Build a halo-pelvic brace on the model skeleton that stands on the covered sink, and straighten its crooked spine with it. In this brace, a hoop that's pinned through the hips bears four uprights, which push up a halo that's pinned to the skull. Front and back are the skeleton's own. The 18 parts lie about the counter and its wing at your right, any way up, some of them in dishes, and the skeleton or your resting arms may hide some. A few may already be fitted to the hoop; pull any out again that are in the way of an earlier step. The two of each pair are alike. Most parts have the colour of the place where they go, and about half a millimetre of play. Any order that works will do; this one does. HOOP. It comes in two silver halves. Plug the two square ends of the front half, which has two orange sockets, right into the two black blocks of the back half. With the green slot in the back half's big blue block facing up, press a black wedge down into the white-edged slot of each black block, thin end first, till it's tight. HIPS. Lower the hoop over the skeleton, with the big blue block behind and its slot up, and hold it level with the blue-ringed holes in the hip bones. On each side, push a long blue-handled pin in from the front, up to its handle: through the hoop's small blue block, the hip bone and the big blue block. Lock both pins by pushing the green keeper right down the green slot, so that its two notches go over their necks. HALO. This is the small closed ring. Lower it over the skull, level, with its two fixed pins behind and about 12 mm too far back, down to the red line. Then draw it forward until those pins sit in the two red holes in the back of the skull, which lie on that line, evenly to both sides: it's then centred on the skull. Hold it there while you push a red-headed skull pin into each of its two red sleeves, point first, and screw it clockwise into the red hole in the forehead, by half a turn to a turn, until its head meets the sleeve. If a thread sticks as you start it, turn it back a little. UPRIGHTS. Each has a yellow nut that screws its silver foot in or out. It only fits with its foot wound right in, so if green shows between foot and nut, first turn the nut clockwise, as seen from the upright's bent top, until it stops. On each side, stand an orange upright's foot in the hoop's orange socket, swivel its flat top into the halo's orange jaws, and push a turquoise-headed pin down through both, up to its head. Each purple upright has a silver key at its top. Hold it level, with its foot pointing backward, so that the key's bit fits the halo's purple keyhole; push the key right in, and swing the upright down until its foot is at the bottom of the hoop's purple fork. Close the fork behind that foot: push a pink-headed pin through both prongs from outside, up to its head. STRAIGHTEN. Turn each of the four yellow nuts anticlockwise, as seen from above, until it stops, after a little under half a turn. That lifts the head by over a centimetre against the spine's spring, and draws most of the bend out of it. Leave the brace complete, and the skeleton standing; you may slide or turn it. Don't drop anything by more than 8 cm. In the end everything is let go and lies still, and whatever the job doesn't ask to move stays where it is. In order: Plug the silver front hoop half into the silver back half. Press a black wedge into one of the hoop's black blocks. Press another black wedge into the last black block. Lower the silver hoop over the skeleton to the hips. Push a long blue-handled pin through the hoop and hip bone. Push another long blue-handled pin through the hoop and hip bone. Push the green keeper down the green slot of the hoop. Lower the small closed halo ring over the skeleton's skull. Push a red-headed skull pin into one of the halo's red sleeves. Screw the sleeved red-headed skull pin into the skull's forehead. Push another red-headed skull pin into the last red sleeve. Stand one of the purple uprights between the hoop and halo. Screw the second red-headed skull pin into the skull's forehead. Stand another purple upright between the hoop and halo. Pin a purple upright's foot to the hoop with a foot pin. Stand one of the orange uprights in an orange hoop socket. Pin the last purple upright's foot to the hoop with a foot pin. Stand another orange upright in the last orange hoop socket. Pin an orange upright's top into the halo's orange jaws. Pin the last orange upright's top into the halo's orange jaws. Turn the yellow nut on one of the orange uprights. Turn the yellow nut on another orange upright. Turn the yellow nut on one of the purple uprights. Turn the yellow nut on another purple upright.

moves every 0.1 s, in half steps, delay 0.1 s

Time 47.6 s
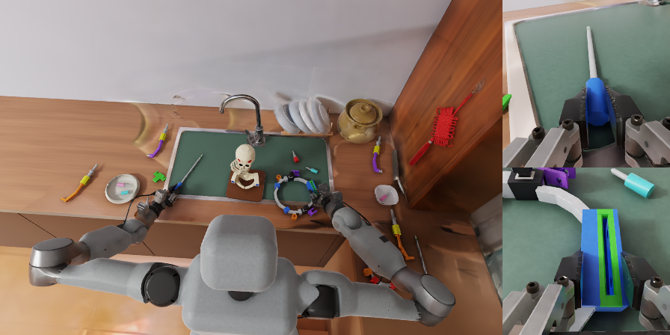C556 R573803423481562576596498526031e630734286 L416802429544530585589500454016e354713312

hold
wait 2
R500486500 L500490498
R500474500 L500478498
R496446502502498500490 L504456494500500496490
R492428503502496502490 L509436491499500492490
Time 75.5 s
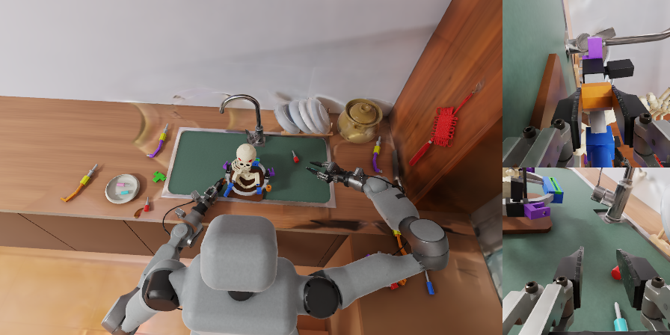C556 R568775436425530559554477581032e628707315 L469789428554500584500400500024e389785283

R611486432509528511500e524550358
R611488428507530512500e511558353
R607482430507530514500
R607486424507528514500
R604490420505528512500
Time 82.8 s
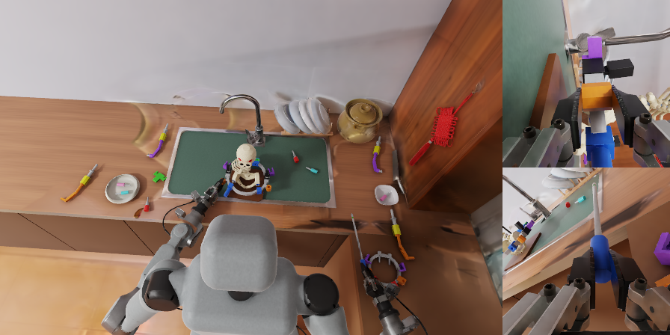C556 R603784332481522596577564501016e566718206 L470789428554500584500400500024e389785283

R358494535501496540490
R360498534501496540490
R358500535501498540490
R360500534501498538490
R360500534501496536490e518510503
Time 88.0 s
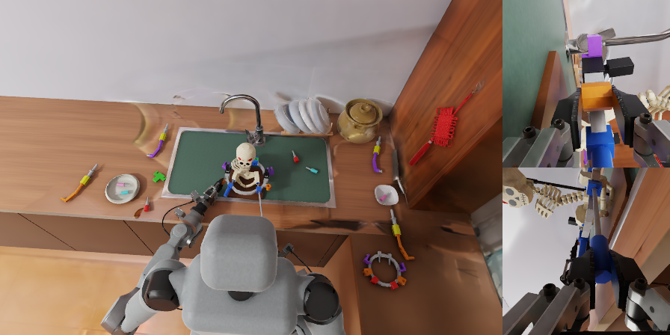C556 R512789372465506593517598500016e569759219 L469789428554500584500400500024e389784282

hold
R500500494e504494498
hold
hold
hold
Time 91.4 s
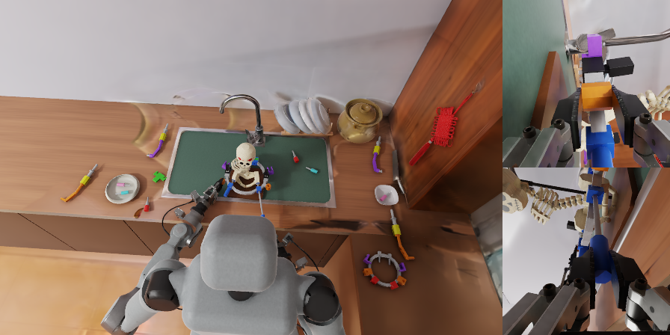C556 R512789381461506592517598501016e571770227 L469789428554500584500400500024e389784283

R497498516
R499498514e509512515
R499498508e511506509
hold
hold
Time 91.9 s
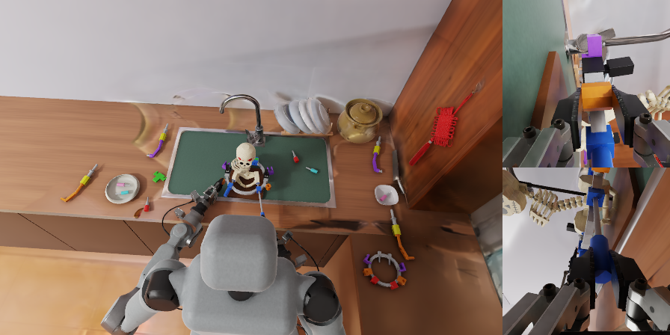C556 R512789384461506592517599501016e571772229 L469789428554500584500400500024e389784283

hold
R499498510
R499498518
R498498522
R498500522
R498500522
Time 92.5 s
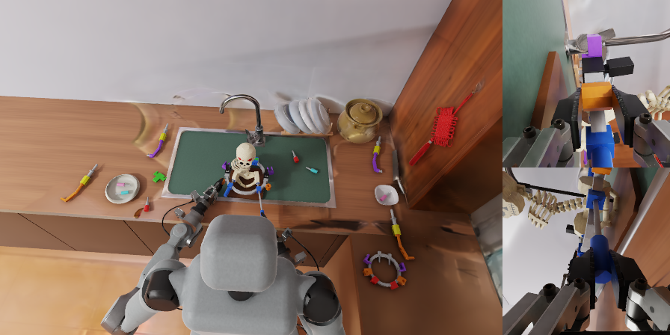C556 R512789387461506592517599501016e571775232 L469789428554500584500400500024e389784283

R498500522
R498500522
R498498522e508518523
R496498522e510518523
R496498522
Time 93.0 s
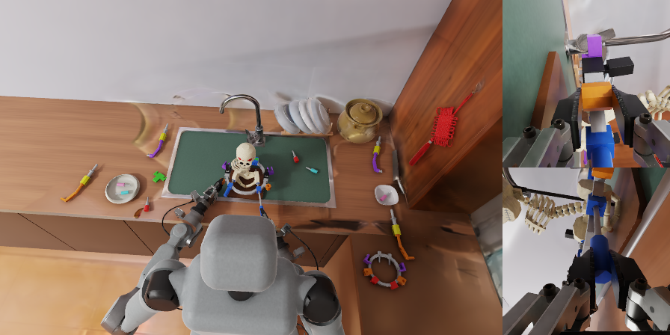C556 R511789392461506592517599501016e571779236 L469789428554500584500400500024e389784283

R497498520
R498498522
R498498522
R498498522
R497498520
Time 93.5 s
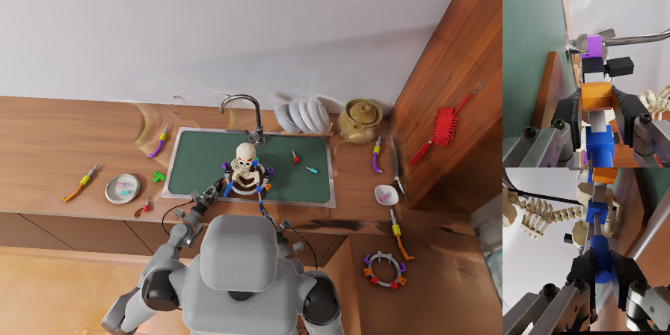C556 R510789397461506592517598501016e571783241 L469789428554500584500400500024e389784283

R499498518e510512521
R499498516e512510521
R499500516
R497500516
R497500516
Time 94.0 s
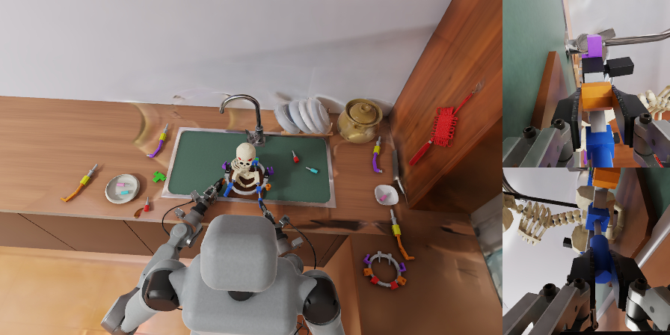C556 R510789401461506592517599501016e571786246 L469789428554500584500400500024e389784283

R497500516
R497498518
R497498520e506512524
R496498522e508512527 L504500498
R497498518 L504500498
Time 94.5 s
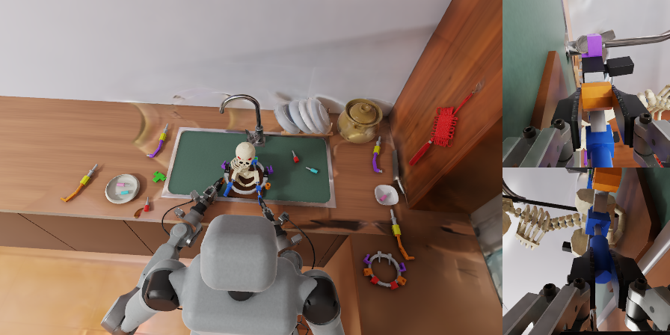C556 R510789405461506592517599501016e571788249 L468789428554500584500400500024e389784283

R497498516 L504500498
R499498510 L504500498
R499500510
R499500514
R499500512
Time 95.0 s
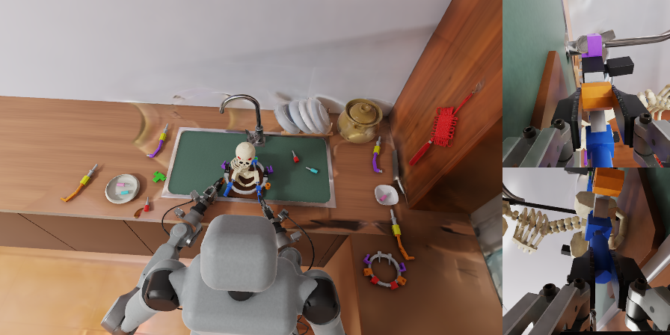C556 R509789407461506592517599501016e572790253 L468789428554500584500400500024e389784283

R499498512
R499498514e507506518
R499498510e509504515
R498498506
hold
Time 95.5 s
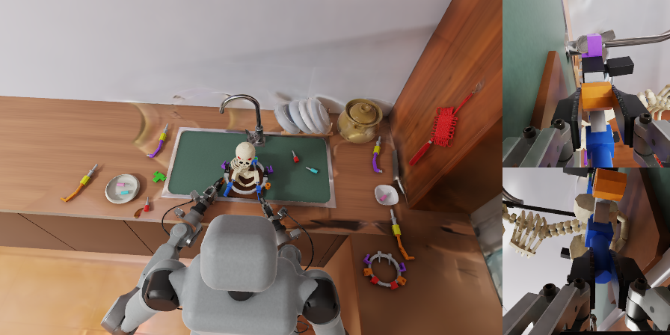C556 R509789410461506592517599501016e573791256 L468789428554500584500400500024e389784283

hold
hold
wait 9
L502500498500500500514
L502500498500500500513
L500500500500500500510
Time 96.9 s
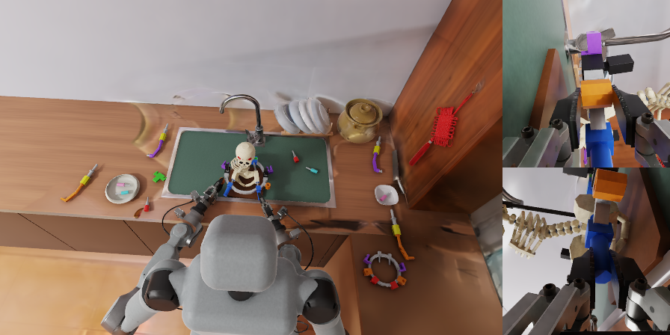C556 R509789410461506592517599501016e573791256 L470789428555500584500400500030e389784283

L488502507
L490502505
L492500505
L496500502
R500500500498500500514
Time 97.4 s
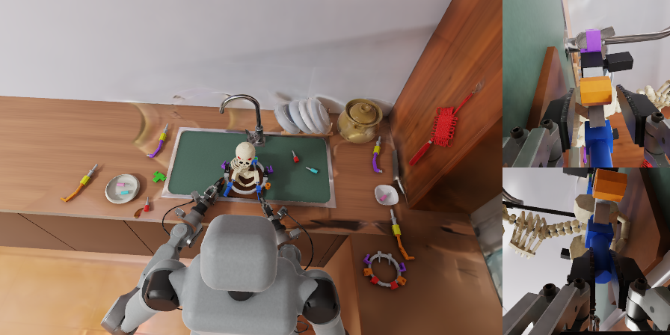C556 R509789410461506592517599501016e573791256 L469789428555500584500400500035e389784283

R500500500498500500513
R500500498500500500511
R502504498
R502504498
R502504500
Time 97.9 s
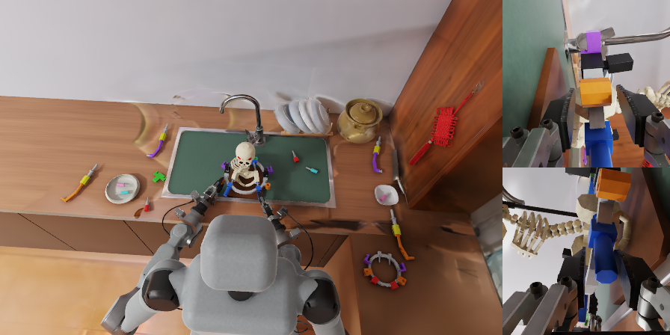C556 R509788410461506592517599501028e573791256 L469789428555500584500400500035e389784282

hold
L493502490
L486502479
R508500495 L476498468500502504500
R513500489 L469492464500504506500
R526494478 L462482477499508514540
R536488471 L461476489497512520540
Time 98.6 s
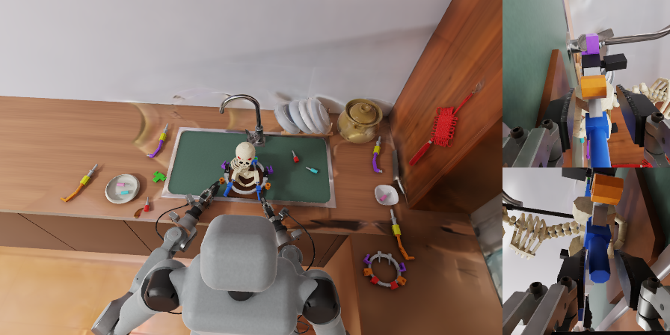C556 R511789409461506592517599500028e575789254 L463789422556502583503400500041e383778278

R533462461509494485500 L454464501500518526538
R523438456518488473500 L450462508500522532519
R514406451527484462500 L431460517499526542508
R510394447533480455500 L419460520498528550500
R502390450534480451500 L410466525500530554500
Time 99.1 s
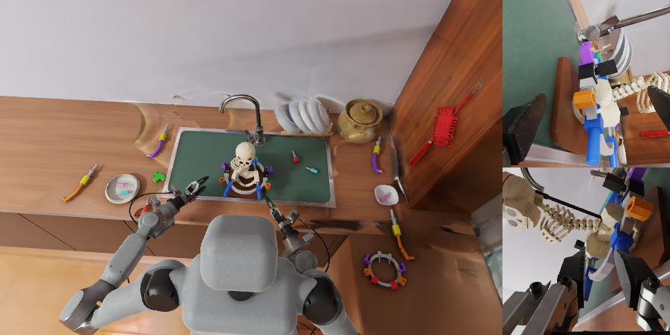C556 R517776398454503589537591516028e589778248 L451781423568522570532405499083e366757286

R499398454534482449500e566434493 L412472525500532552500
R490416467531484458500e546452501 L420482526499524544500e457354565
R488436479526488466500 L432484525501520536500e472358558
R485454489524490468500 L445502512497520534500
R479458494524492470500 L443504512496518532500
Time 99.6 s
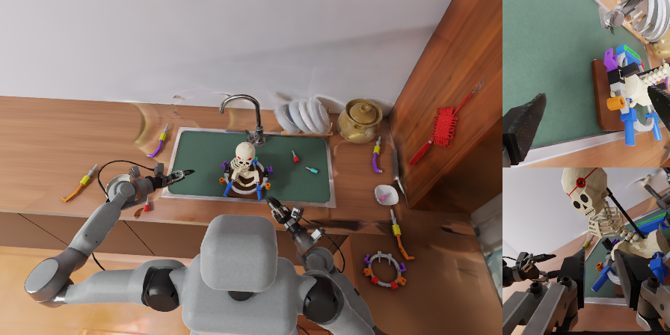C556 R516756390443501582564563544028e604765249 L432775427569550552564424488083e354723302

R470464502526492468500 L439498517499520536500
R463466509527490464500 L431502517497522540500
R455468515529490462500 L427508515495524542500
R451470520533492459500 L425510516495526542500e548372573
R445470520537492457500 L417516518495528546500
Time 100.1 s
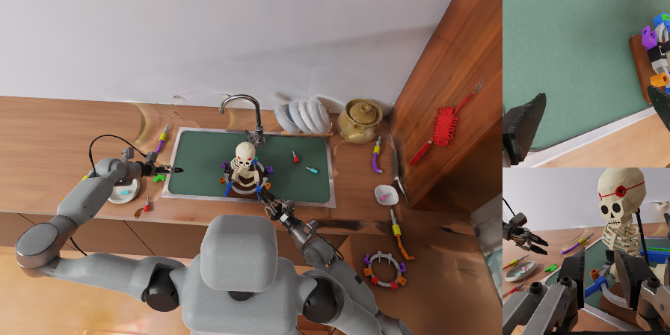C556 R508749392438502578576527560028e611765263 L417775431558572537582449473083e359693317

R443468520539492455500 L409522519496528550500
R443468522541494455500 L409530521496528550500e568420577
R443468522541494455500 L413534520496530550500e578424580
R449472520535496461500 L417544512496526548500
R455474515534496467500 L429546511495522540500
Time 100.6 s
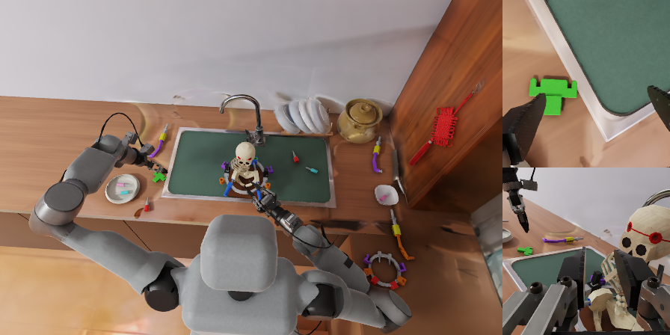C556 R495743398435502576573473563028e613771286 L396780436529593524586486450083e374673335

R461480513528496474500 L457554509496516526500e550486558
R467486512522498476500 L477558512497508516500e544494555
R463490517524500476500 L482548499497504510500
R457490519526498476500 L490528497
R438502535536500467500 L494510500e521492516
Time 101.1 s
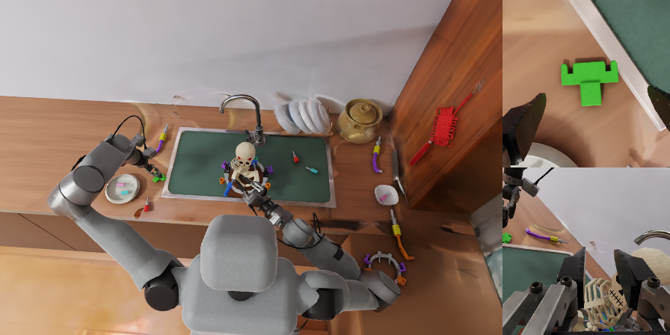C556 R487739402435499576562441552028e610773303 L389791439514597520581500442083e383670346

R422506552545502461500 L496504498e525486516
R402522563545500459500 L494502494
R397530574547502458500 L494504494
R398538580547502460500
R398542580547502460500e420506588 Le519490511
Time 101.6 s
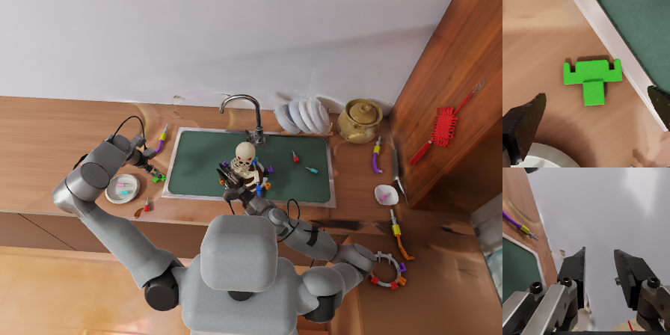C556 R466742417436490576536408518028e597775328 L388792439514597520581501442083e386668349

R407542577544504465500e419508570 Le523488512
R415544572536504471500 L496502496
R432536561530504476500
R444530550525502480500
R460520535517500487500
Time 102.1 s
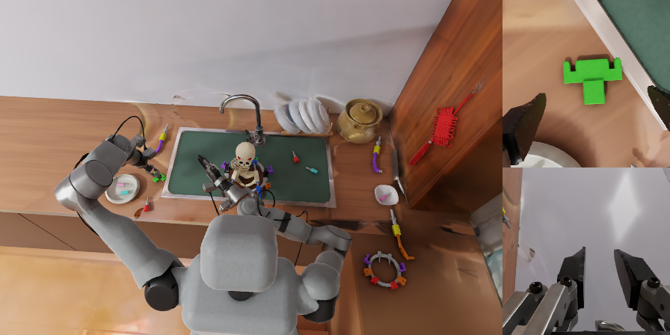C556 R445750434434480573511402483028e580776345 L388792439514597520581501442083e389667350

R472516524511500491500e471504514 Le521490512
R483508515508500493500e480506505 Le521490512
R489504509504500496500
R496502504
R496500500
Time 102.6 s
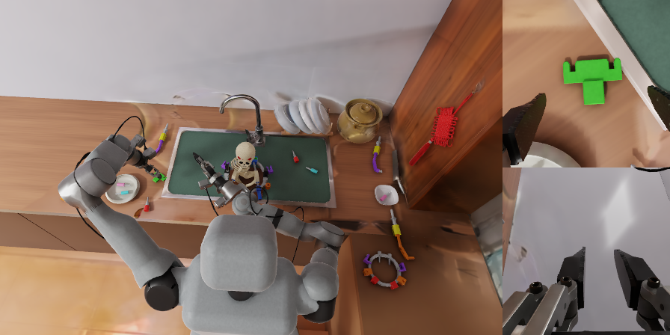C556 R440752439433479571504403475028e575775348 L388792439514597520581501441084e391666351

R496500498
R496500498
R496498496
R496498496
R496498498
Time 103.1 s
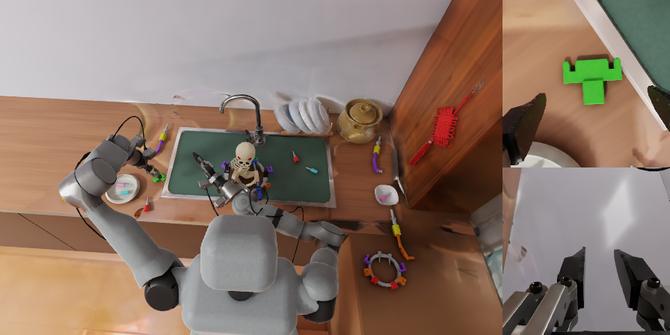C556 R440752439433479571504403475028e575775349 L388792439514597520581500442084e391666351

R496498498
hold
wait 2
L502512502
L502522506
L505534508
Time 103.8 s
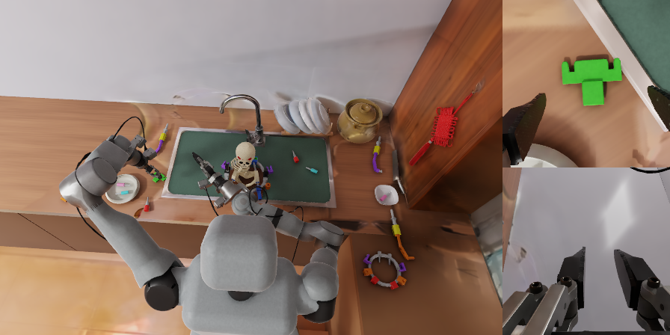C556 R440752439433479571504403475028e574775349 L388794439514597520581500442084e391667352

L503540512
L505542510
L503538510
L501524508
L498514506
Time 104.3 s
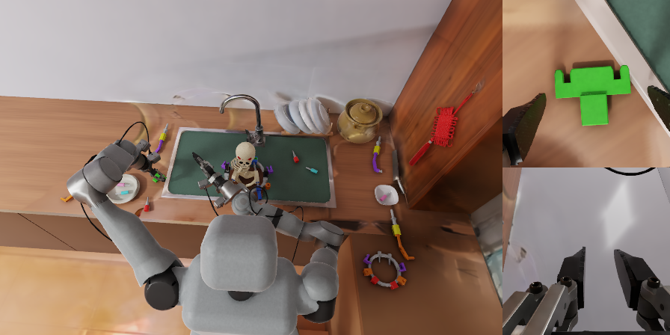C556 R440752439433479571504403475028e574775349 L390803441514597519581500441084e391672356

L498504506500500500474
L498500504500500500474
L498498504500500502481
L500498502500500502491
L500498502500500500491
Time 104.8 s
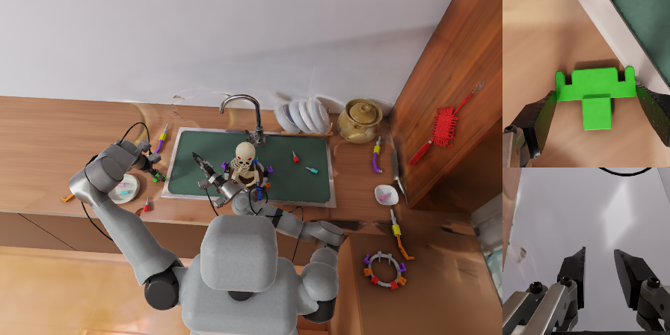C556 R440752439433479571504403475028e574775349 L389804441513597519581500441067e392673358

L500498502500500500491
hold
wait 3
L498488500
L500476500
L504446504
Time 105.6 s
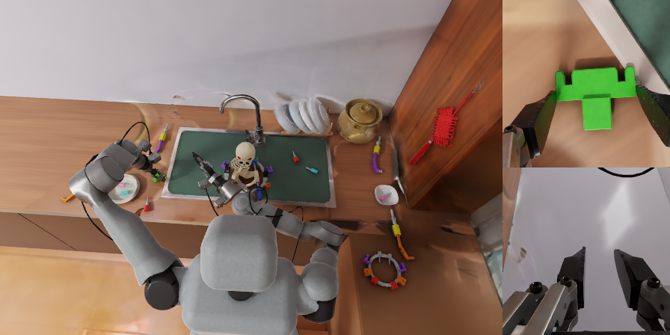C556 R440752439433479571504403475028e574775349 L389803441513597519581500441067e392672357

L508426503502500500490
L521404508508498499490
L533398508508498499490
L549394510510498497490
L559394514514496497490
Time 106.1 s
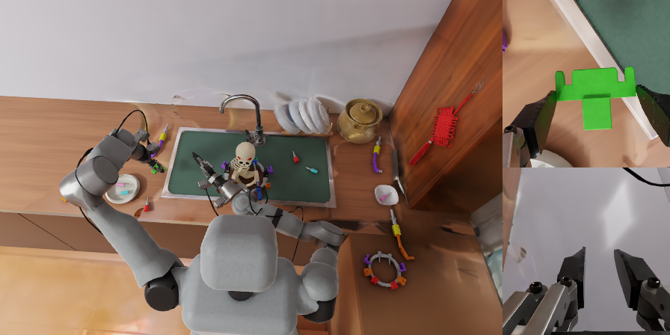C556 R440752439433479571504403475028e574775349 L394783442513597522582502443067e394661349

L567398513516496499490
L577400514516496499490e541440455
L585408516518496497490e549442458
L585416514518496499490
L587432512518494499490
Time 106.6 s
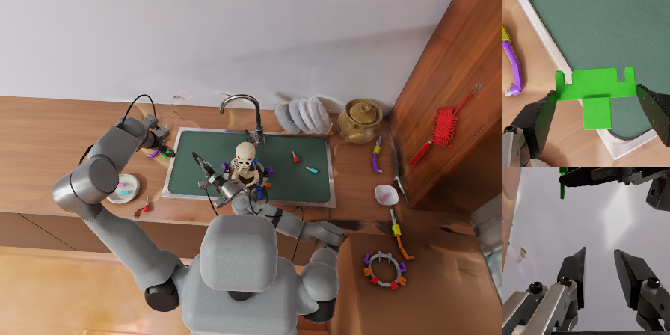C556 R440752439433479571504403475028e574775349 L412759447513592537585508448067e402648338

L595438513520494499490
L585466510516496499490e547470482
L575490508514498499490e546478495
L548504502510498499490
L536504499506498500490
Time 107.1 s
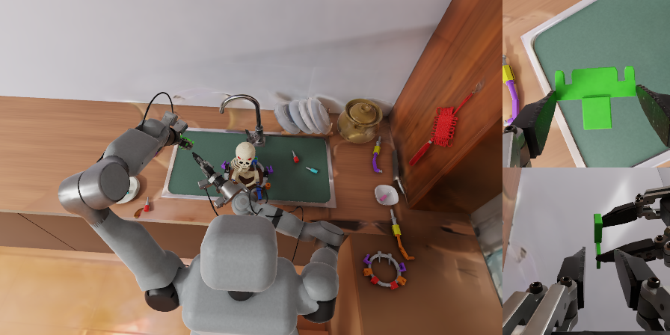C556 R440752439433479571504403475028e574775349 L431750451512585551588515455067e411641333

L522500500
L518498501
L508500499
L504500500
hold
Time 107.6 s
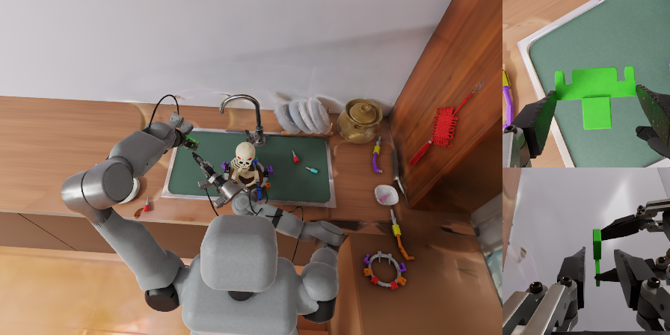C556 R440752439433479571504403475028e574775349 L435750451512584553588516456067e413640333

hold
R493498509
R485496517
R478492530
R477490538502502500500
R479490538
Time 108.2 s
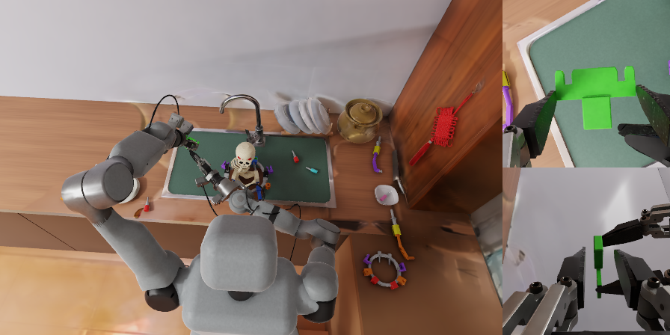C556 R436751443433479571504403474028e571775351 L436750451512584553588516456067e413640333

R481492536
R488494525
R495494516
R499498508500502500472
R500496504500502500472e503492508
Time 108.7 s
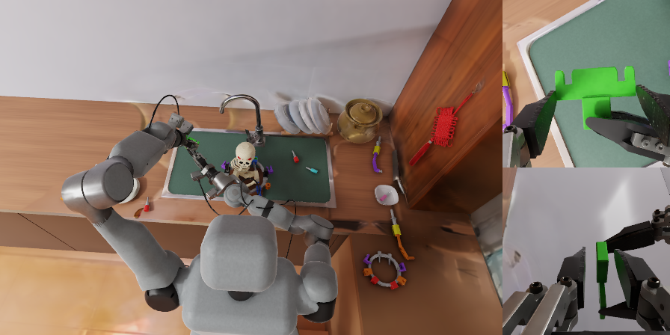C556 R432750448433478571503404474023e565773355 L436750451512584553588516456067e413640333

R502498502500500500482e504492506
R502498502500500500492
R502498502500500500492
R502498502500500500492
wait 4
L500500500502500500514
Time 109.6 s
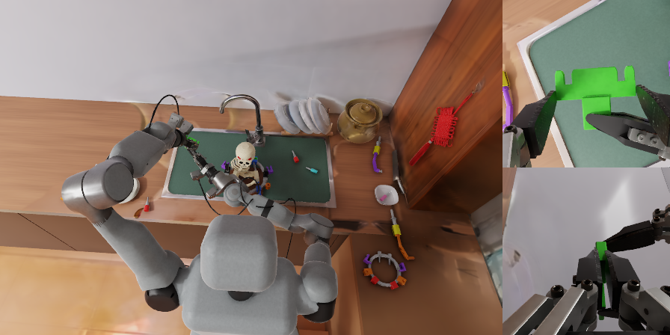C556 R432750449433479571503404474009e565772356 L436750451512584553588516456067e413640333

L500500500502500500513
L500500498500500500510
L498496502
L500496504
hold
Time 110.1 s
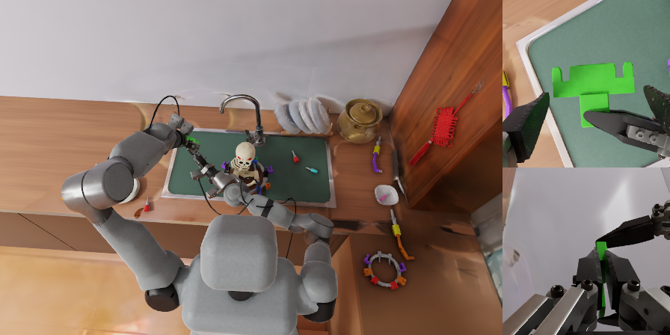C556 R432749449433479571503404474009e565772356 L436750451512584553588516455078e413640333

hold
L498488494
L497478488
L490462479
L484452471
L464442481
L451440490
